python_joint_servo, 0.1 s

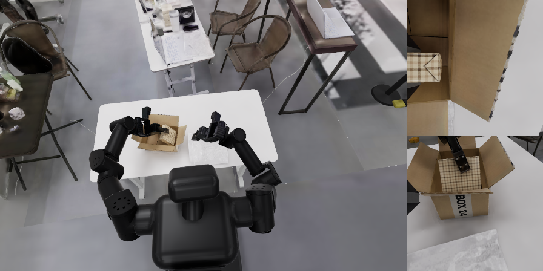R joints -29 -22 29 -95 -136 40 -67, 462 -1 201, 21 66 -72, -22 -69 -70, 0. L joints -60 34 -56 -54 93 65 -1, 560 180 119, 23 -57 -79, -13 -82 55, 30. Camera -102 -39 1286, 47 -1 -88, -7 -100 -2
right.servo_j([-0.511, -0.391, 0.500, -1.653, -2.366, 0.698, -1.167])
right.gripper.move(0.000)
left.servo_j([-1.056, 0.599, -0.973, -0.936, 1.616, 1.134, -0.015])
left.gripper.move(0.030)

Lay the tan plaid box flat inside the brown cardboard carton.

left.servo_j([-1.038, 0.576, -0.999, -0.902, 1.577, 1.099, -0.059])
left.gripper.move(0.024)
